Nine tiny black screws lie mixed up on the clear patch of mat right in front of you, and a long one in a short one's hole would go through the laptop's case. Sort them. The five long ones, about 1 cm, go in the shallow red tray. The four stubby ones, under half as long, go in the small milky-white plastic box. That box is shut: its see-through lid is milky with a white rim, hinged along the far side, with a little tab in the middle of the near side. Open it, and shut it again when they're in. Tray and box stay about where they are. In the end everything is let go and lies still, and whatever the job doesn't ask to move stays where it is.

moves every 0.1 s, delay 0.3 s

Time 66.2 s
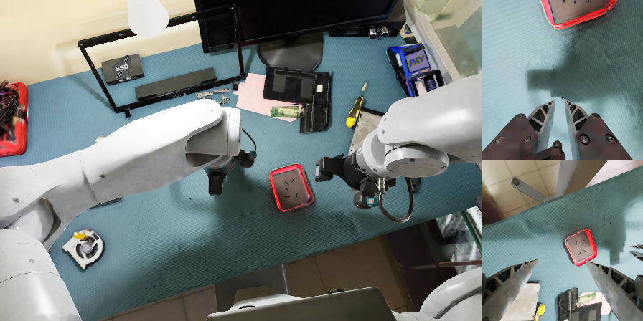C573 R548682291479598497403480516078e589548280 L486702302500600501495501400015e422621264

L500506498
L500506498
L499507498
L499507499
L499506499
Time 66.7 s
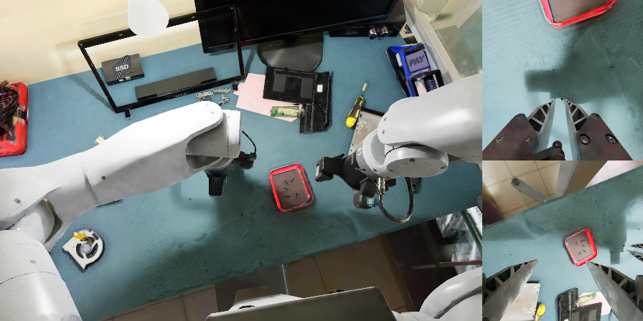C573 R548682291479598497403480516078e589548280 L486703302500600501495501400015e422622264

L499505499
L500504499
L500504499
L500504500
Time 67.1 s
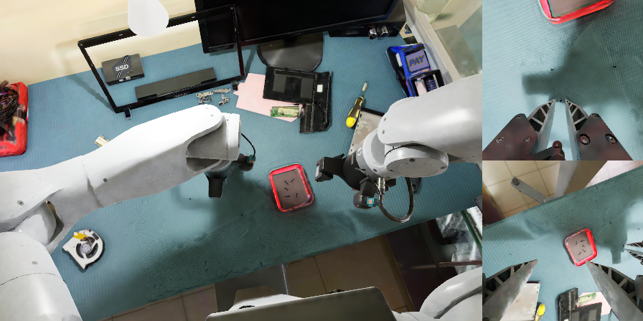C573 R548682291479598497403480516078e589548280 L486706301500600501495501400015e422623263

L500503500
L501503500
L501504500
L501504500
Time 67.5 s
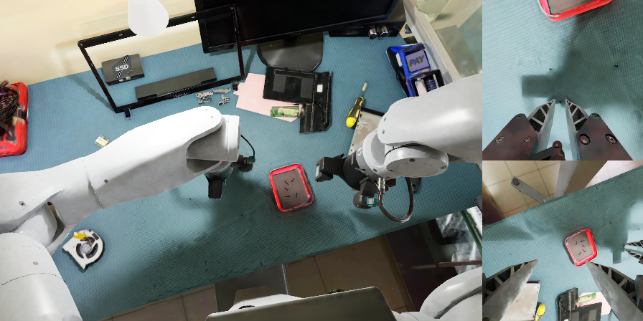C573 R548682291479598497403480516078e589548280 L486707301500600501495501400015e422623263

L500500500
hold
L500499500
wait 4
L500501499
L501502499
L500502499499500500494
L500502499499500500494
L501501499500500500493
L501501499500500500494
L500501499500500500495
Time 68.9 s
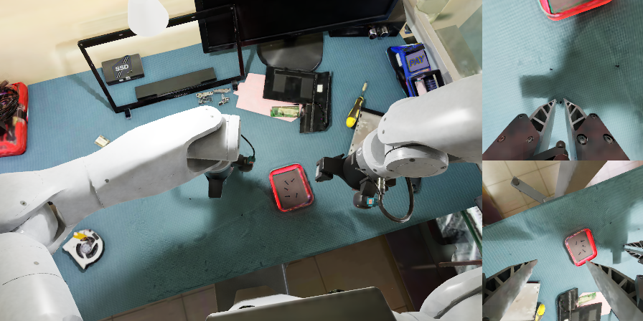C573 R548682291479598497403480516078e589548280 L486707301500600501495501400011e422624263

hold
hold
hold
L500489499500500500504
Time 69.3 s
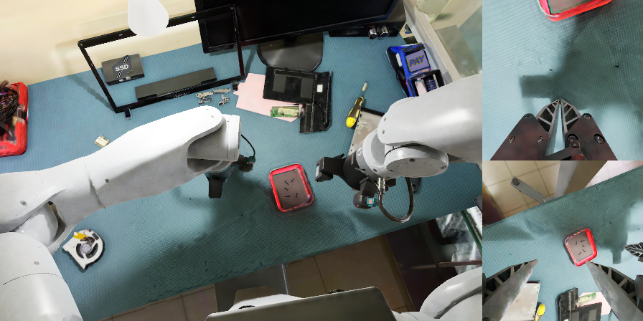C573 R548682291479598497403480516078e589548280 L486707301500600501495501400002e422623263

L500477499
L500482503
L499494503
hold
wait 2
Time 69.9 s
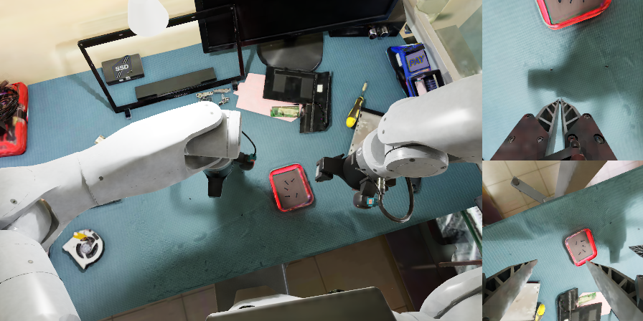C573 R548682291479598497403480516078e589548280 L486702301500600501494501400002e421621264

hold
L489497504504506500500
L479496508508512501500
L472497508509514503500
L473497507509515503500
L473497507509515503500
L472497507508514504500
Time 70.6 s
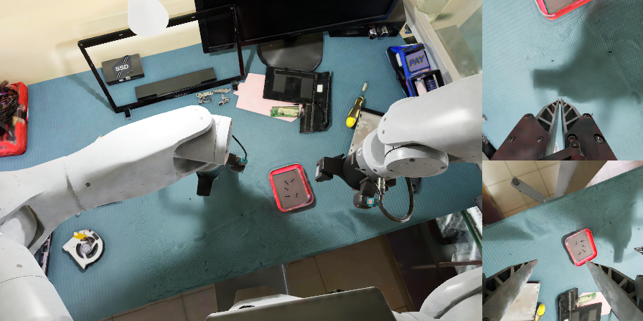C573 R548682291479598497403480516078e589548280 L481701303500600508483508402002e416618261

L472496507508514505500
L473496507509514505500
L473497506509514505500
L472497506508514505500
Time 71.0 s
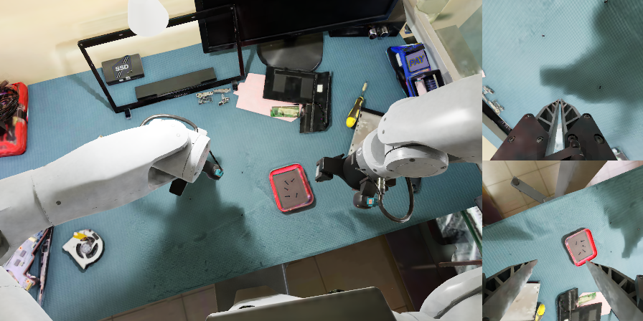C573 R548682291479598497403480516078e589548280 L470699307498598522461519410002e409613255

L472497506508513506500
L472497507509513507500
L473497506508513507500
L473497505508513508500e490495477
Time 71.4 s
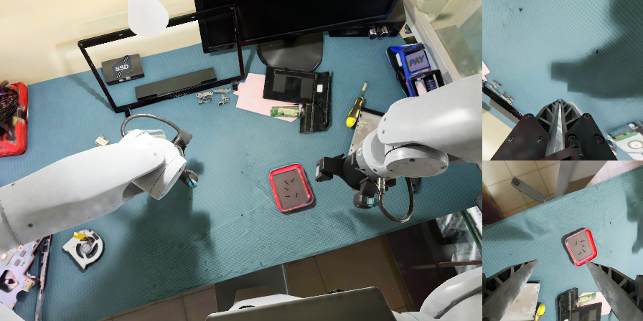C573 R548682291479598497403480516078e589548280 L460698310498594535441527424002e402608247

L484498503504507505500e494499485
L491509501
L493513506
L492514505
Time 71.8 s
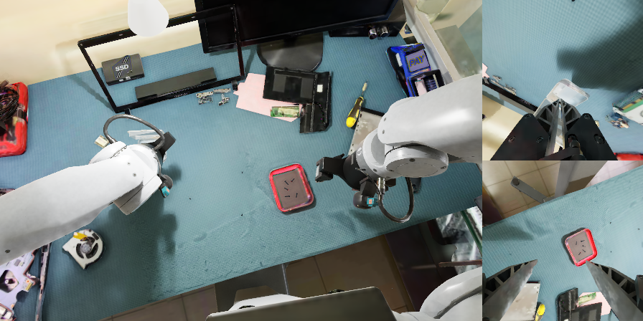C573 R548682291479598497403480516078e589548280 L449696314496588547426529440002e398605240

L495513504
L496511503
L497509502
L498507501
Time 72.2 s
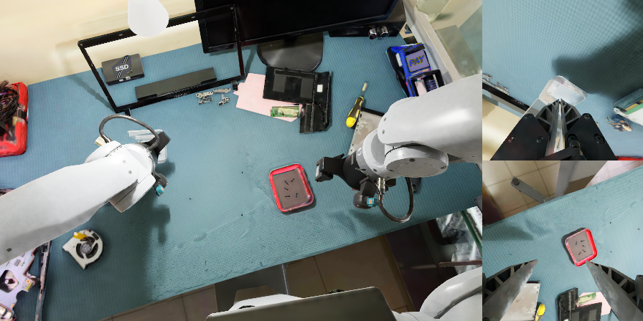C573 R548682291479598497403480516078e589548280 L446700316496588547426529440002e398607239

L499507501
L499507501
L498506501
L498506501
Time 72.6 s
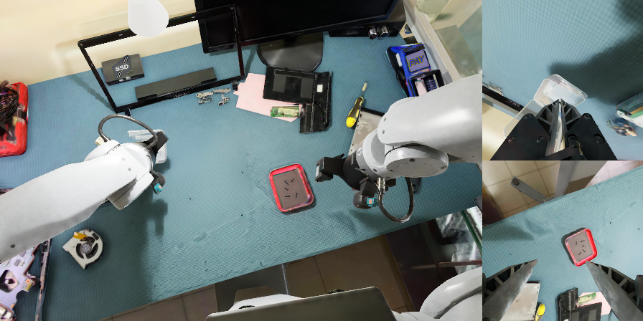C573 R548682291479598497403480516078e589548280 L445703317496588547426529440002e399607240

L500505500
L501503499
L501502499
L501502499
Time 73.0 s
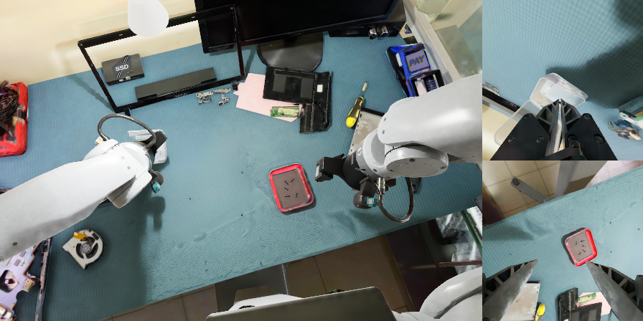C573 R548682291479598497403480516078e589548280 L443704318496588547426529440002e399608241

L501502499
L501502499
L501502499
hold
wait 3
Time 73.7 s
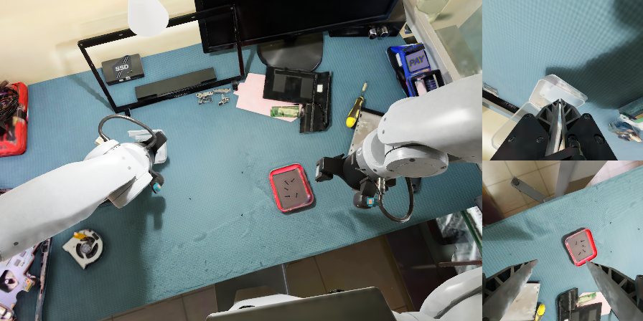C573 R548682291479598497403480516078e589548280 L444705318496588547425528440002e399608241

L500499500500500500514
L500498500500500500509
L501485493500500500509
L501472485
L509478483496497498500
L517491483491494496500
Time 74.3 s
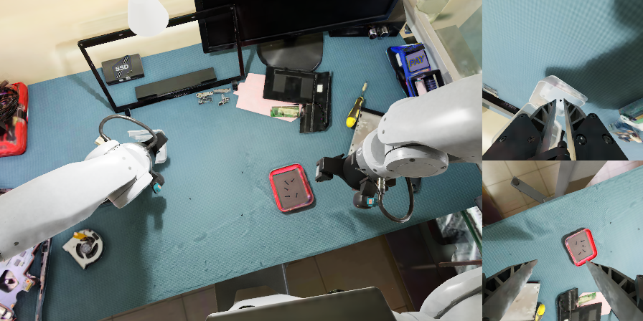C573 R548682291479598497403480516078e589548280 L444704317496589546425528440012e399608240

L523496485489494496500
L524496485489494496500
L524498485489494496500
L522501483488494497500
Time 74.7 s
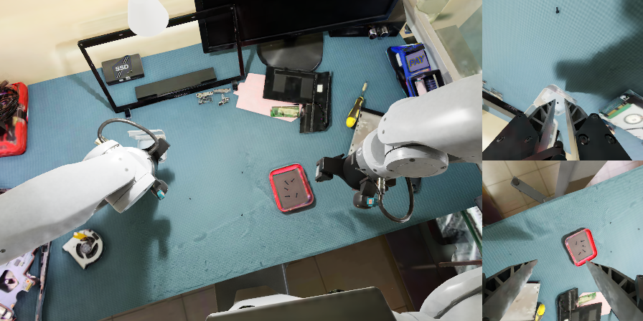C573 R548682291479598497403480516078e589548280 L448699308496593536430523433014e398606239

L521502483488493497500
L521503483488493497500
L519503484492495498500
L517503487495497499500e507510506
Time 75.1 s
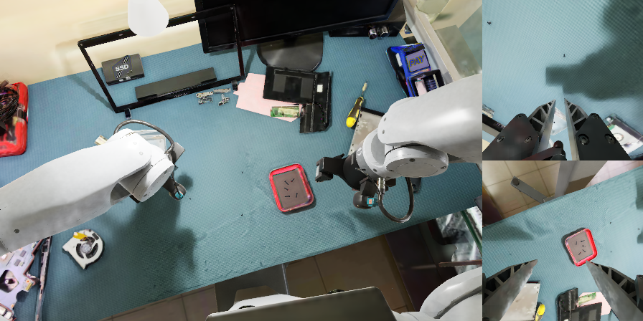C573 R548682291479598497403480516078e589548280 L457700300498598518438513423014e401608245

L514502487496498500500
L512502491497498499500
L510501493
L507500494498499500500
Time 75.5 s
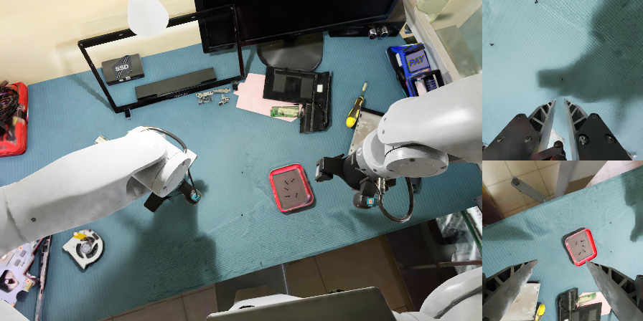C573 R548682291479598497403480516078e589548280 L464701293499600506443505418014e404611249

L506500494
L505500496498499500500
L504501495
L504501496499499500500
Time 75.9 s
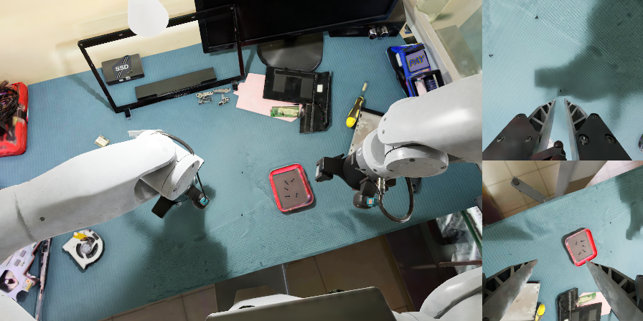C573 R548682291479598497403480516078e589548280 L468702290500600503444502417014e405613250

L504501496e501496505
L504500496499499499500e501494505
L501498500
hold
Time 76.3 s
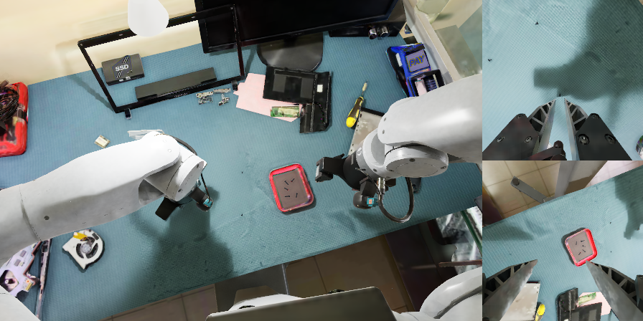C573 R548682291479598497403480516078e589548280 L469702288500600501445501416014e406613251

hold
hold
hold
hold
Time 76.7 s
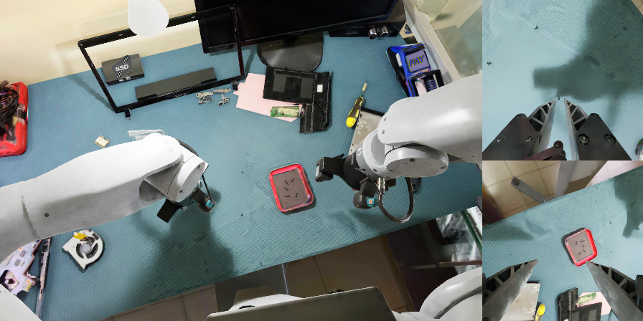C573 R548682291479598497403480516078e589548280 L470702287500600500446501416014e406612252

hold
L500508501
L500515502
L500513500
L501508499
L501506500
L501504499499501500495
L501502499500501500495
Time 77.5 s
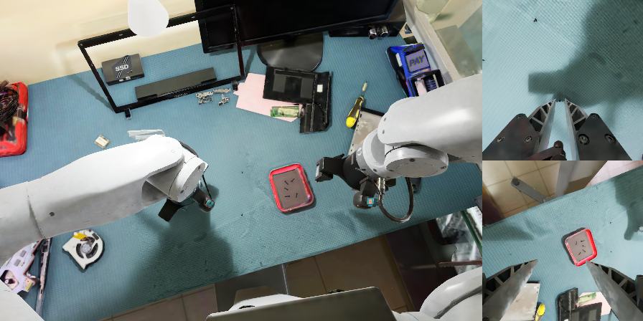C573 R548682291479598497403480516078e589548280 L470706288500600501446501416014e407613253

L501501499500500500493
L501501499500500500494
L501501499499500500495
hold
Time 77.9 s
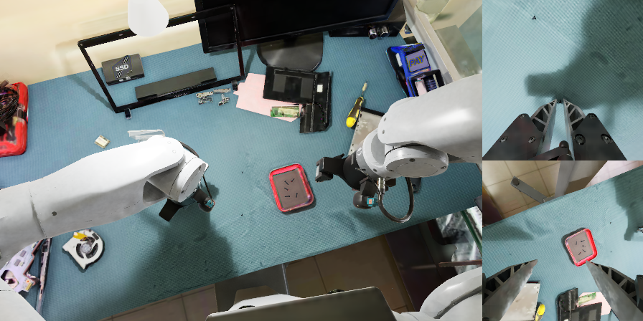C573 R548682291479598497403480516078e589548280 L470707288500600501446501416008e407614253

hold
hold
hold
L501489499
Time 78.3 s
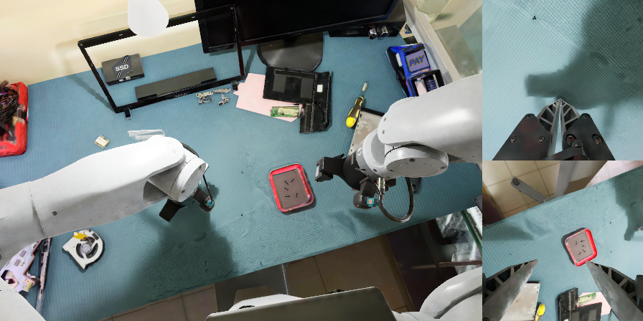C573 R548682291479598497403480516078e589548280 L470707288500600500446500416000e407614253

L501477499
L500482503
L500494503
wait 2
L501501500500500500515
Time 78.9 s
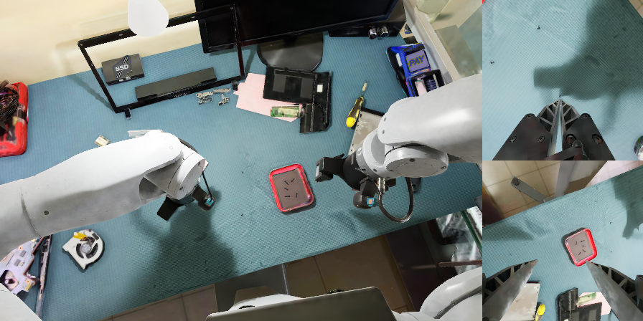C573 R548682291479598497403480516078e589548280 L470702288500600500446500416000e407612253

L502503499500500500515
L502503499500500500510
L502502499
hold
hold
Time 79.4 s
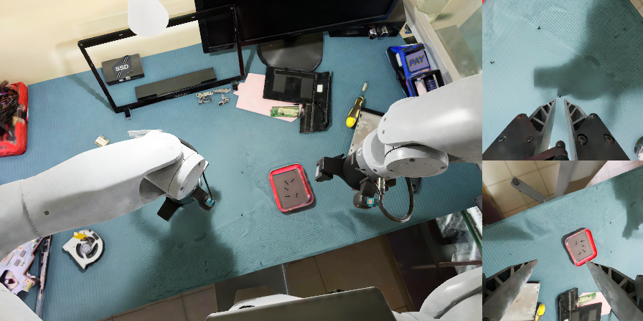C573 R548682291479598497403480516078e589548280 L470702288500600500446500416013e407612253

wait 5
L500509500
L500516500
L500513498
L500507499
L501505500
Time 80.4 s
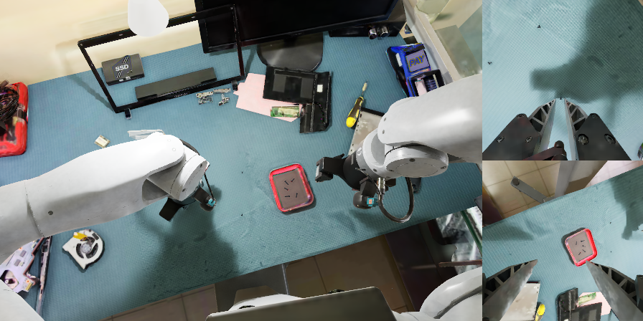C573 R548682291479598497403480516078e589548280 L471704288500600500446500416014e407613253

L501503500500501500495
L501502499500501500495
L500502498500500500494
L500502498500500500494
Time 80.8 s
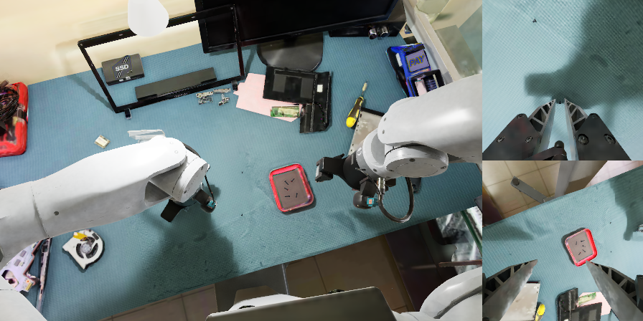C573 R548682291479598497403480516078e589548280 L471707288500600500446500416012e408614253

L499501498500500500495
L499501498
L499501498
L499501498
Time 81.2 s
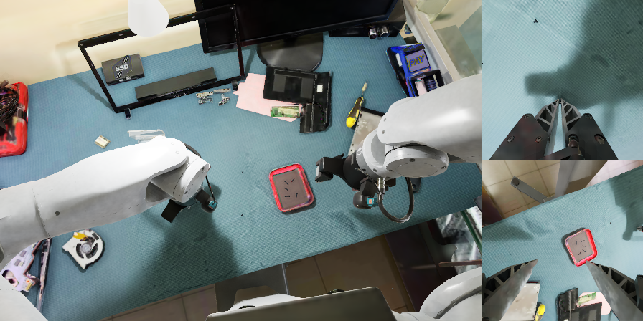C573 R548682291479598497403480516078e589548280 L471707288500600501446501416003e408614254

L499489498499500500504
L499477498
L500482503
L500493504
L499498501
L499498501
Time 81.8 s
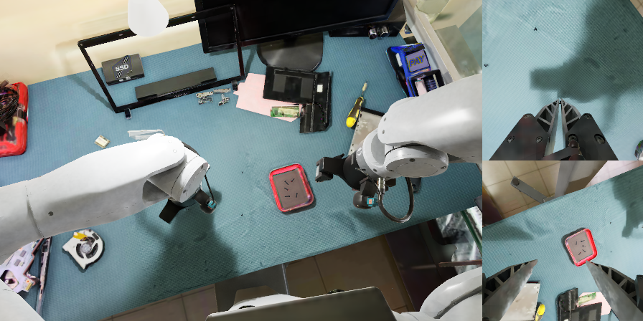C573 R548682291479598497403480516078e589548280 L471703287500600499446499416003e407612253

L499498501
L499498501
L500498501
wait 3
L491497510504506500500
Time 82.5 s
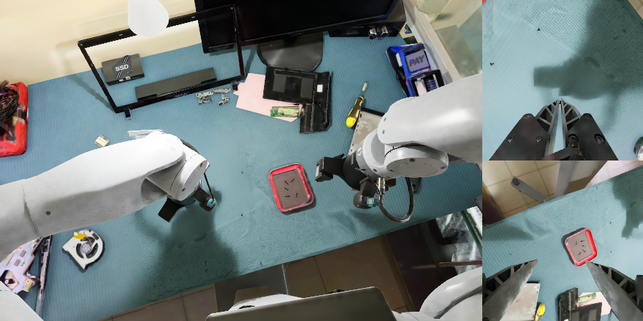C573 R548682291479598497403480516078e589548280 L471702288500600500446500416003e407611253

L482495520507512501500
L476496524507512502500
L477496524507512502500
L476496524507512503500
L475496524507512503500
L475496524507512503500
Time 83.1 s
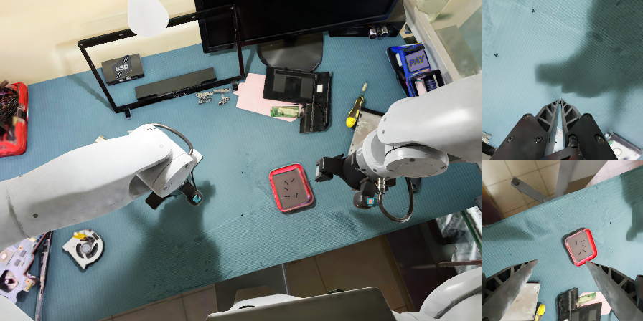C573 R548682291479598497403480516078e589548280 L465700296500600509433507426003e404608251

L475496523507511504500
L476496523507511504500
L479496521506511504500
L484498513504507503500
